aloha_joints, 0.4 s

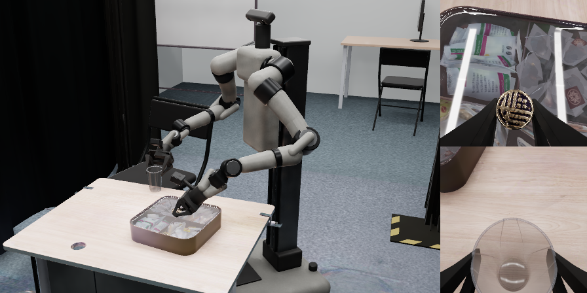R joints 24 41 -7 -123 5 19 -34, 456 -110 81, 54 65 -53, 77 -64 0, 63. L joints 23 47 8 -119 13 29 -39, 477 253 80, 56 -48 -68, -65 -76 0, 32. Torso joints 573. Base. Camera 925 1695 869, -37 -87 -34, -92 39 0
[0.394, 0.818, 0.141, -2.080, 0.228, 0.500, -0.676, 0.36, 0.411, 0.710, -0.125, -2.139, 0.096, 0.328, -0.598, 0.70, 0.573, 0.000, 0.000, 0.000]

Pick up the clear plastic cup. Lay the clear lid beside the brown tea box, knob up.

[0.400, 0.823, 0.165, -2.123, 0.242, 0.541, -0.676, 0.27, 0.417, 0.761, -0.039, -2.300, 0.207, 0.469, -0.598, 0.68, 0.573, 0.000, 0.000, 0.000]
